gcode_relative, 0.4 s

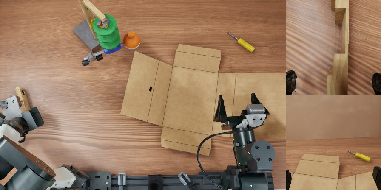R 242 -248 182, 100 4 -1, 4 -100 -3, 95. L 225 468 33, 45 21 -87, 40 -92 -1, 79. Camera 20 2 890, 32 4 -95, -1 -100 -5

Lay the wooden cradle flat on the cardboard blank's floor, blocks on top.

T2 G91 G1 X0.0 Y0.4 Z0.8 A0.0 B-0.2 C0.1 S74.0
